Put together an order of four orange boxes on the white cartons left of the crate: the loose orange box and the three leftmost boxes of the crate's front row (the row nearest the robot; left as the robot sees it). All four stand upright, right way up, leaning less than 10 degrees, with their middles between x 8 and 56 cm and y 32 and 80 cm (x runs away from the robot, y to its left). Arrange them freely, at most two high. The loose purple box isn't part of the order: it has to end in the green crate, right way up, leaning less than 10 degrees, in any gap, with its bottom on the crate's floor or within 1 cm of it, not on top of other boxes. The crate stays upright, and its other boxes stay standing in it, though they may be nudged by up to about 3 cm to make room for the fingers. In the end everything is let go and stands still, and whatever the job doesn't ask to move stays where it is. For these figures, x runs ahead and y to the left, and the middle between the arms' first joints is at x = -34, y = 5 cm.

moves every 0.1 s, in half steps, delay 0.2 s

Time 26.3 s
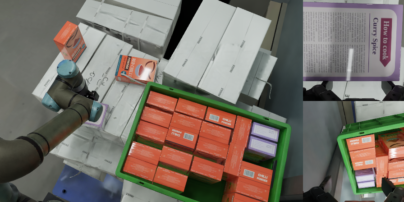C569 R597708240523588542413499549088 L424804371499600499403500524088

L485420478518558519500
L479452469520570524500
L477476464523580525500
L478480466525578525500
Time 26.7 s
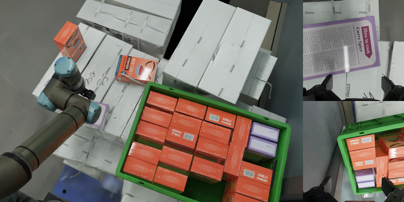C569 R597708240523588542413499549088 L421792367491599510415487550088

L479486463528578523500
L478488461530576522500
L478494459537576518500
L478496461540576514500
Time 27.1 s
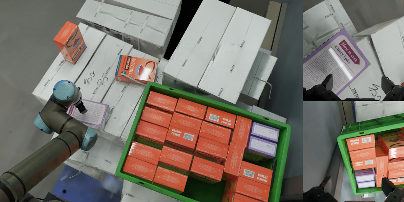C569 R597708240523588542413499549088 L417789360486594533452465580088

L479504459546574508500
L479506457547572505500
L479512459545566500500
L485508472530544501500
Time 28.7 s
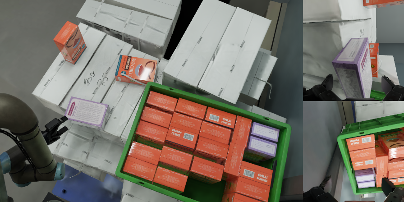C569 R597708240523588542413499549088 L408802340566535567524406525088

hold
hold
hold
L520506507500504500500
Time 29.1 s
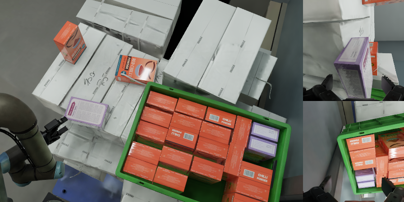C569 R597708240523588542413499549088 L408802340566534567524406524088

L538512515500508500500
L549516520500508500500
L542516520500506500500
L534514521
L528512523
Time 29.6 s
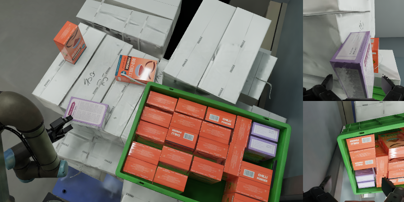C569 R597708240523588542413499549088 L415804343569534564525406523088

L526512522
L526512522
L516508513500500500460
L505504507500500500460
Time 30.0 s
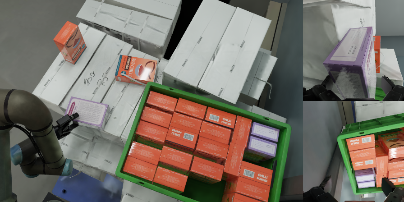C569 R597708240523588542413499549088 L421807347569534564525406523087

L498502501500500500460
L500502500500500500460
L500502500500500500466
L500500500500500500466
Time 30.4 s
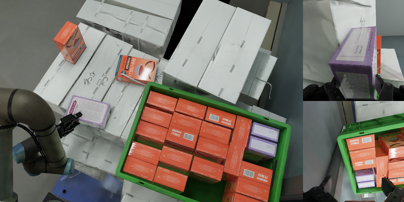C569 R597708240523588542413499549088 L421807348569534564525406523065

L499500498498500501466
hold
hold
hold
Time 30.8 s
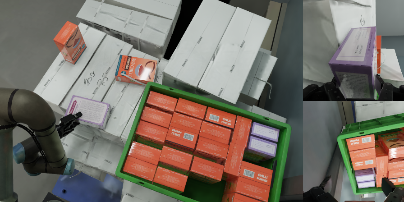C569 R597708240523588542413499549088 L421807348569534564525406523065

hold
L504480505501502502490
L507460508503502503490
L513440510507506506490
L512440508510506509469
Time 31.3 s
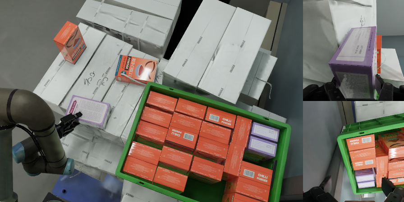C569 R597708240523588542413499549088 L422804348569535563526406523062

L516446507520514522471
L519456503528520534474
L523458499536528542475
L525458497536530544475
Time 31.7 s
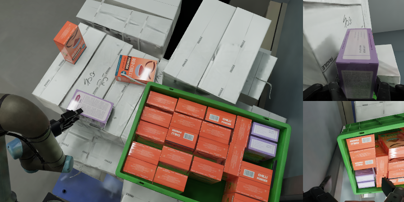C569 R597708240523588542413499549088 L424795350569537562540409511055

L529456497535530546475
L533458498532530550490
L535460495531530550490
L536464492532530548490
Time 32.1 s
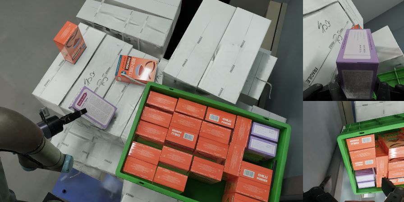C569 R597708240523588542413499549088 L429788349569545557564425482055

L534470489534530547490
L535474486535532544490
L531480479536532544490
L528484478538532541490
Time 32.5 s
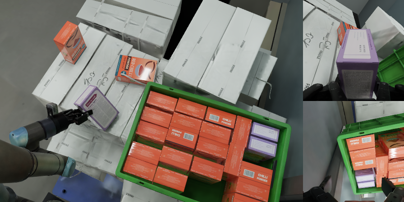C569 R597708240523588542413499549088 L436783347564554554577454456055

L526492473541532540490
L523496472543532539490
L518500474536524531490
L512500480528518523490
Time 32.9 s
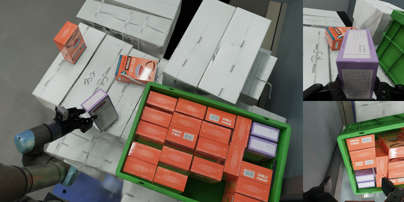C569 R597708240523588542413499549088 L441781342561556555573488432055

L505498490515508511533
L502498495506504504533
L500498500500500500533
L500500500500500500524
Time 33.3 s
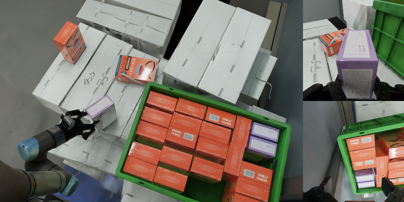C569 R597708240523588542413499549088 L442781340560556558568504426063

L500498500500500500513
L500500500
hold
hold
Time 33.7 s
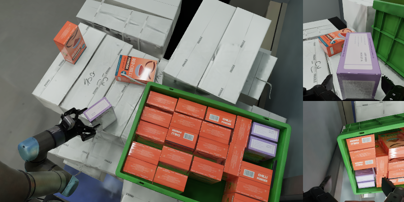C569 R597708240523588542413499549088 L442781340560556557568504426087

hold
hold
L500490500489502511500
L499482498480502521500
L499466498469504531500
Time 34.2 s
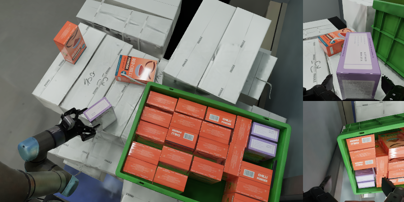C569 R597708240523588542413499549088 L442782340559558556567503426087

L500468496463504538500
L504464500459504542500
L507466502459504544500
L512472508459504544500
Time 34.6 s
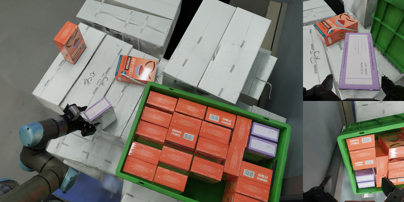C569 R597708240523588542413499549088 L442776339544580540565501424087

L515480511461502543500
L522486517462502545500
L525488520464500544500
L524492518471500535500
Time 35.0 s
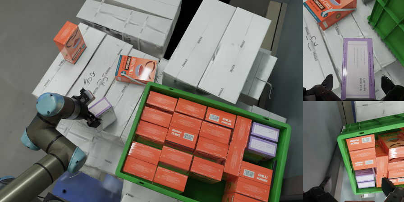C569 R597708240523588542413499549088 L445771341519597516564500423087

L518494514477500528500
L509500505489500515460
L505500502494500507460
L499502498500500500460
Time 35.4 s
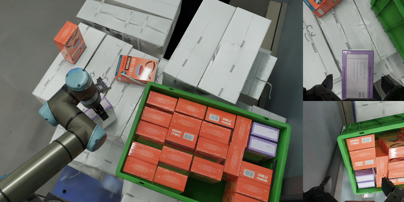C569 R597708240523588542413499549088 L448770344500600500564500423087

L502500499500500500460
L500502500500500500473
L500502500500500500477
L498502501500500500477
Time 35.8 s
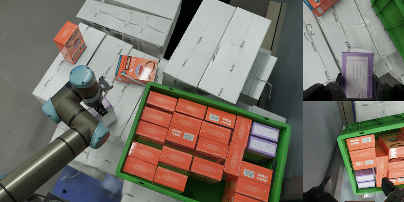C569 R597708240523588542413499549088 L448770344500600500564500423053

L500502500500500500477
L500486500
L499470498
L501430497
L505402496500496500490
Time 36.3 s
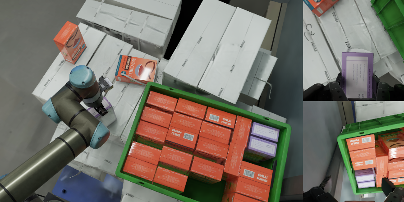C569 R597708240523588542413499549088 L448768344500600500564500423053

L526374483500480500490
L544368470500466500490
L560366457502454499490
L562368454502452499490
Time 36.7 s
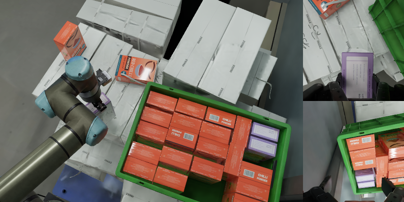C569 R597708240523588542413499549088 L452748341500600500572500431053

L565370453502450499490
L565370453500452500490
L577386444500446500490
L587400436500442500490
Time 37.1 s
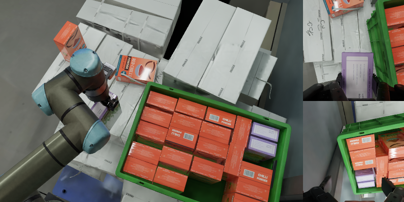C569 R597708240523588542413499549088 L465721332500600501592501460053

L605434422499438498490
L613456417499436498490
L619486410500436500490
L619496410500436500490
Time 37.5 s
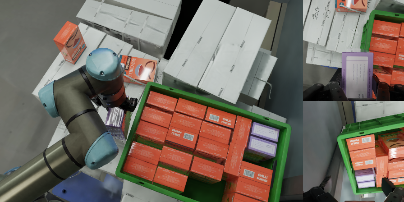C569 R597708240523588542413499549088 L481710320500600500600500494053

L621504409500438500490
L621500409500438500490
L623500409500438500490
L621502408500436500490
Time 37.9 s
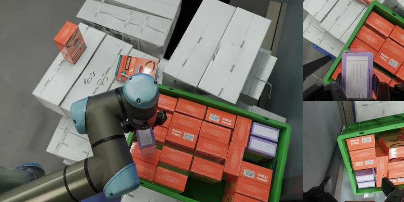C569 R597708240523588542413499549088 L503710303500600500594500534053

L621504409500436500490
L621502409500438500490
L621508409500438500490
L619514410500438500490
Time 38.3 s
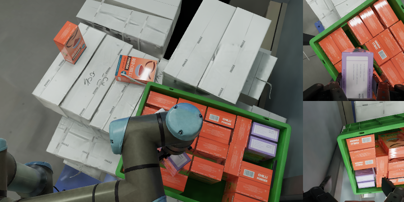C569 R597708240523588542413499549088 L526710287499600500573500569053

L611524416500442500490
L603530423500448500490
L576528442500460500490
L559522458499470498490
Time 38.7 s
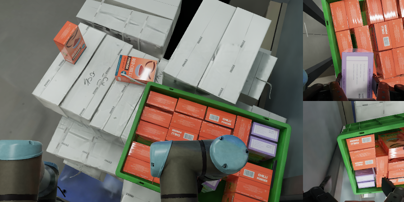C569 R597708240523588542413499549088 L546714271499600500543500590053

L528510478499486498490
L513504489
hold
hold
